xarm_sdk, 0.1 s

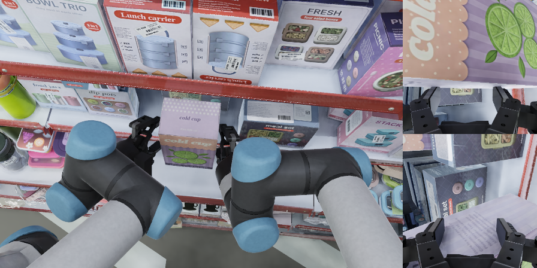R 391 4 493, 79 25 -56, -58 0 -82, 60. L 392 156 489, 74 -42 -52, -58 -1 -81, 60. Camera 78 31 1291, 38 3 -93, 11 -99 2
right.set_servo_cartesian([390.5, 4.4, 493.0, -124.3, 8.3, -78.0])
right.set_gripper_position(598)
left.set_servo_cartesian([392.0, 155.7, 488.6, -122.8, -14.4, -110.6])
left.set_gripper_position(601)

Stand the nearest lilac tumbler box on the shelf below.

right.set_servo_cartesian([365.0, 26.0, 464.1, -123.7, 8.6, -77.2])
right.set_gripper_position(600)
left.set_servo_cartesian([366.9, 165.4, 459.5, -122.3, -14.9, -112.3])
left.set_gripper_position(600)
